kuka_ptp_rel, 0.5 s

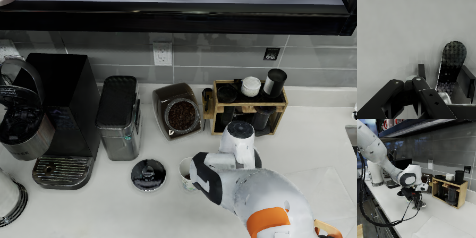R joints 2 11 2 -129 -1 142 11, 542 33 11, 1 0 -100, 13 99 0, 44. Camera 84 144 972, 60 7 -79, 11 -99 0

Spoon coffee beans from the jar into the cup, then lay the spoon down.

PTP_REL {A1 0.58, A2 -3.83, A3 -3.41, A4 -14.03, A5 -12.32, A6 27.22, A7 6.27}
GRIP(44.3)
